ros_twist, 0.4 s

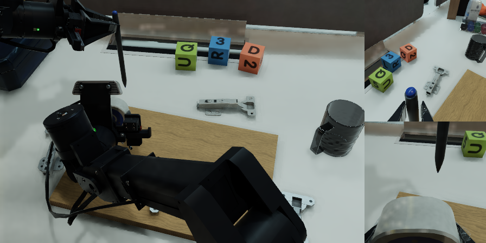R 471 136 75, 94 8 -34, 9 -100 3, 64. L 539 131 235, 48 -83 -29, -86 -51 5, 12. Camera -29 -67 613, 68 9 -73, 13 -99 0

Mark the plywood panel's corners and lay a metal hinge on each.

right_twist: {linear: {x: -0.070, y: -0.057, z: -0.016}, angular: {x: 0.06, y: 0.20, z: 1.27}}
right_gripper: {position: 0.023}
left_twist: {linear: {x: -0.001, y: 0.001, z: 0.003}, angular: {x: -0.02, y: 0.00, z: 0.01}}
left_gripper: {position: 0.000}
